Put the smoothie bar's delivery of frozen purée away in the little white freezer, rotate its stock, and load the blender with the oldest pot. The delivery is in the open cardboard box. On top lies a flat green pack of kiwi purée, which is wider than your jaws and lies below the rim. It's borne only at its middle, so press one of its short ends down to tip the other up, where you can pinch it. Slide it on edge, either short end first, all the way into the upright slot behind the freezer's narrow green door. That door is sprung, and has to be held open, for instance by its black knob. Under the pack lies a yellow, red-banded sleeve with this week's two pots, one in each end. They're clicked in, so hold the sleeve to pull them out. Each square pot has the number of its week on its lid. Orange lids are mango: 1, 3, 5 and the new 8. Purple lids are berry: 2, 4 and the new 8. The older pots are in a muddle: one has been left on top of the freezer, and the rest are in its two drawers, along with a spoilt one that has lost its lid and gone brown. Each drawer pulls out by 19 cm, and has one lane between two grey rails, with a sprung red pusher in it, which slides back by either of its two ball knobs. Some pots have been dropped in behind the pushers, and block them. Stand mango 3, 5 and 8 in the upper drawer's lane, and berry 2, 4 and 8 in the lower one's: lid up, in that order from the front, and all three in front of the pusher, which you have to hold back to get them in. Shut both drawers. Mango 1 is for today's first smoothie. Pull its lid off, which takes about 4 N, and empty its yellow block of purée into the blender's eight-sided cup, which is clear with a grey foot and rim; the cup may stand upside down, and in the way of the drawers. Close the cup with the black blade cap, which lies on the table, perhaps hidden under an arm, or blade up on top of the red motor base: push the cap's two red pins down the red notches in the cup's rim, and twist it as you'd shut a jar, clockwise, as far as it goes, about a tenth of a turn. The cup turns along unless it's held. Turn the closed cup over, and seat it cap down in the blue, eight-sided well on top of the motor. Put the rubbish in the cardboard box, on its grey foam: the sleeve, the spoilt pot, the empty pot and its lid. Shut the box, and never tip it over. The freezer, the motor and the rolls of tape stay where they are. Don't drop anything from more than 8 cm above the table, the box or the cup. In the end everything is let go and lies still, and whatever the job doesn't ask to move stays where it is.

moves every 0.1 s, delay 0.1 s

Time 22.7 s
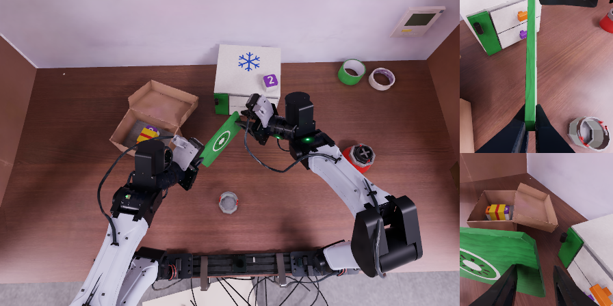C569 R506674347420538546549498587036 L481680316555560557576491436006

R490536524489534496500 L480505504492464508495
R491540526489534495500 L480503504493464508495
R491539527490535495500 L480495507497464508495
R491530529493535496500 L481487510500463508495
R490521531496535497500 L481483512501463508495
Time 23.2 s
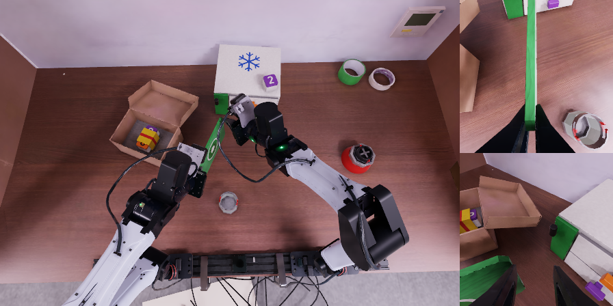C569 R498683353440546566575503566036 L479686311529575560593492465006

R492520529497533497500 L482483514503470505495
R495521524497530497500 L484483517506478503495
R498522519497526496500 L487483516507486502495
R501517514498520497500 L490485513506491503495
R500515511499517497500 L493486512505493503495
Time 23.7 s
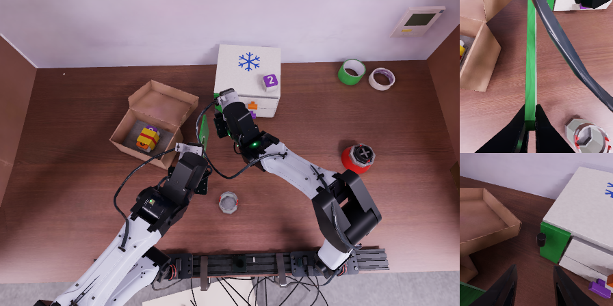C569 R494686361464549579592503540036 L476685311511577563599496487006

R499515509499515497500 L494486512505494503495
R496517509498514497500 L494489509504495502495
R496519508498513497500 L495494505503497502495
R495518508499513497500 L497497503
R495517507499512497500 L499498502
